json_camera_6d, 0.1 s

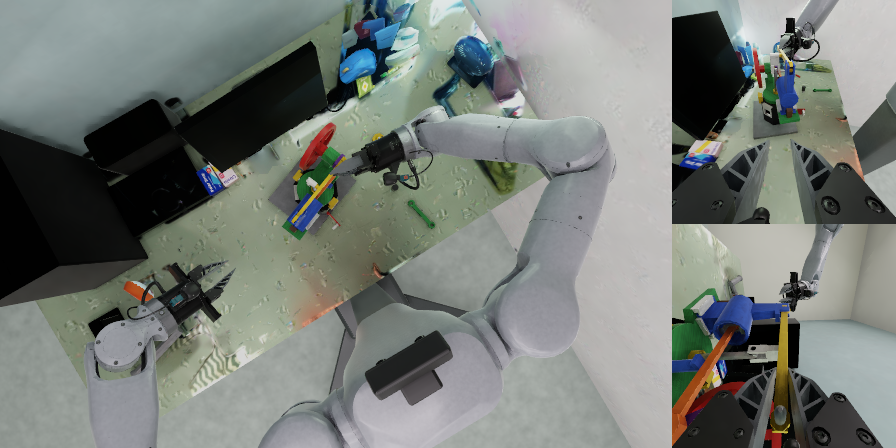R -3 -113 922, -92 38 -10, 6 -12 -99, 11. L -233 96 901, 61 -52 60, 67 74 -4, 22. Camera 1154, 0 -4 -100
{"right": {"position": [-0.003, -0.113, 0.922], "rotation": [0.385, 0.919, -0.089, 0.059, -0.121, -0.991], "gripper": 0.011}, "left": {"position": [-0.233, 0.096, 0.901], "rotation": [0.427, -0.425, -0.798, 0.670, 0.742, -0.036], "gripper": 0.022}}

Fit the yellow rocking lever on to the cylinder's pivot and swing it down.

{"right": {"position": [-0.003, -0.113, 0.927], "rotation": [0.386, 0.917, -0.097, 0.076, -0.137, -0.988], "gripper": 0.000}, "left": {"position": [-0.233, 0.096, 0.901], "rotation": [0.428, -0.426, -0.797, 0.670, 0.741, -0.036], "gripper": 0.022}}
